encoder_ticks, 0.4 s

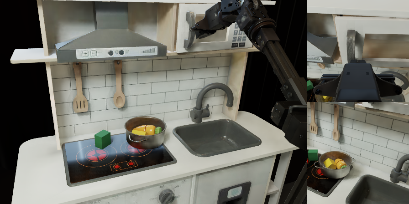R joints -13 -10 -23 14 61 -16, 347 -52 382, 89 2 -45, 3 -100 2, 1. Camera -198 337 466, 83 -40 -39, -42 -91 3
1895,1929,1790,2209,2745,1871,1

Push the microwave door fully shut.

1919,1964,1757,2194,2729,1892,1
